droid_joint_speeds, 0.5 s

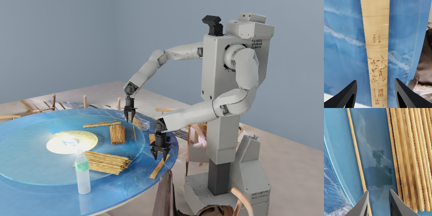R joints -75 -44 99 85 -46 -42 35, 637 -133 107, 11 33 -94, 94 -34 -1, 26. L joints 63 57 -92 -91 -19 -1 66, 559 309 41, 2 3 -100, -77 64 0, 48. Torso joints -307. Base. Camera 1005 1731 891, -29 -89 -34, -95 31 0

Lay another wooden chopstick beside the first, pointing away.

[0.06, 0.08, -0.04, -0.02, 0.31, 0.07, 0.24, 0.71, -0.04, 0.01, 0.10, 0.00, -0.04, -0.02, 0.00, 0.47, 0.000, 0.000, 0.000, 0.000]
